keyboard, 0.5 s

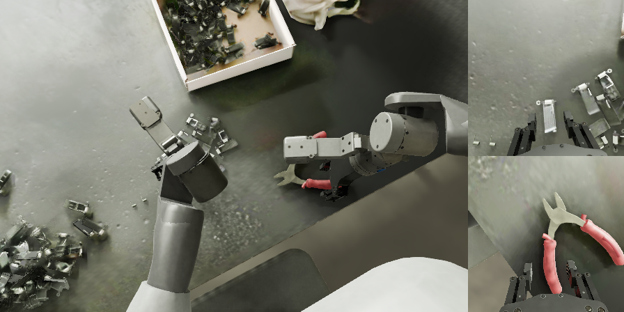R 182 839 238, -25 97 1, 3 0 100, 47. L -132 851 287, -30 87 40, 79 0 61, 38. Camera 885, 0 95 33, 100 0 0

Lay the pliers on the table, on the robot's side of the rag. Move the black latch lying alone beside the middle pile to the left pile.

R> d2 f6 w2 x1 L> f2 x1
